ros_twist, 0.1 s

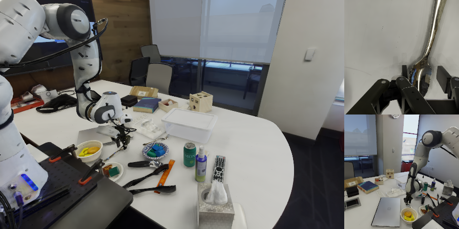R 457 68 22, 1 0 -100, -11 99 0, 47. Camera -61 -624 649, 75 48 -46, 52 -85 -2

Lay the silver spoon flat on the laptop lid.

twist: {linear: {x: -0.007, y: 0.001, z: 0.002}, angular: {x: 0.00, y: 0.00, z: 0.00}}
gripper: {position: 0.047}
